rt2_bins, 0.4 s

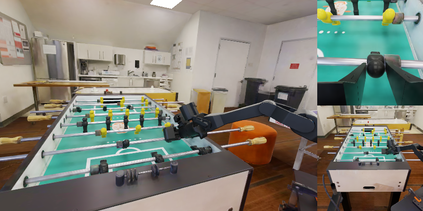R 677 -104 104, 74 -38 -56, -47 -88 -2, 25. Camera 338 507 431, 58 -78 -25, -79 -61 6

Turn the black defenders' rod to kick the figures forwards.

0 126 128 125 129 130 126 195
